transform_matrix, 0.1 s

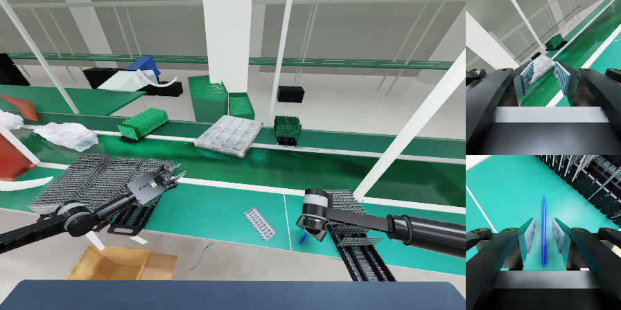R 448 -339 29, 37 -35 -86, -69 -72 -1, 28. L 608 238 252, 82 -55 -18, -54 -63 -55, 35. Base. Camera 107 1 750, 77 0 -63, 0 -100 0
right matrix: 0.620 -0.693 0.368 0.448 -0.599 -0.721 -0.347 -0.339 0.506 -0.005 -0.863 0.029; gripper: 0.028
left matrix: -0.189 -0.541 0.819 0.608 -0.549 -0.634 -0.545 0.238 0.814 -0.553 -0.177 0.252; gripper: 0.035
base: 0.000 0.000 0.000

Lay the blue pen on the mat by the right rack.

right matrix: 0.621 -0.693 0.365 0.453 -0.600 -0.721 -0.348 -0.338 0.504 -0.002 -0.863 0.056; gripper: 0.040
left matrix: -0.189 -0.540 0.820 0.608 -0.549 -0.635 -0.544 0.238 0.815 -0.553 -0.176 0.252; gripper: 0.038
